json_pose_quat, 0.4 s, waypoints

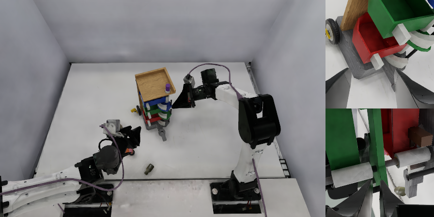R 348 -62 140, 1 94 -33, 8 -33 -94, 8. L 220 113 173, 96 -27 -9, -22 -91 36, 44. Camera -109 9 852, 53 -2 -85, -2 -100 1
{"right": {"position": [0.348, -0.062, 0.140], "rotation": [0.578, -0.815, -0.031, -0.026], "gripper": 0.008}, "left": {"position": [0.220, 0.113, 0.173], "rotation": [0.215, 0.738, 0.037, 0.639], "gripper": 0.044}}

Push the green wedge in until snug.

{"right": {"position": [0.353, -0.050, 0.137], "rotation": [0.581, -0.813, -0.034, -0.006], "gripper": 0.000}, "left": {"position": [0.225, 0.120, 0.172], "rotation": [0.200, 0.734, 0.057, 0.647], "gripper": 0.045}}
